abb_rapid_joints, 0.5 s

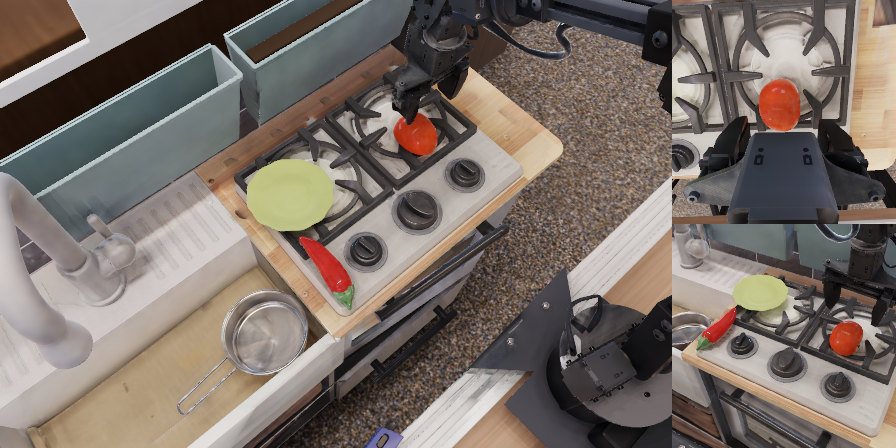R joints -14 11 16 2 59 -12, 313 -77 87, 3 0 -100, -7 -100 -1, 56. Camera 84 252 550, 34 -29 -89, -65 -76 1
MoveAbsJ [-13.6,10.9,15.8,1.7,59.2,-12.4], vmax, fine, tool0;
g_MoveTo 56.0;

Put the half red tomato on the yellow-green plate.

MoveAbsJ [-12.8,13.0,18.0,1.3,55.6,-11.9], vmax, fine, tool0;
